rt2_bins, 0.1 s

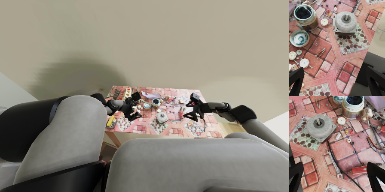R 390 -215 161, 34 62 -71, 88 -48 0, 89. L 375 102 183, 27 -64 -72, -92 -40 1, 89. Base. Camera 64 60 633, 70 0 -72, 0 -100 0

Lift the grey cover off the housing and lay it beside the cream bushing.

0 128 128 128 128 128 128 2 128 128 128 128 128 128 3 132 127 128
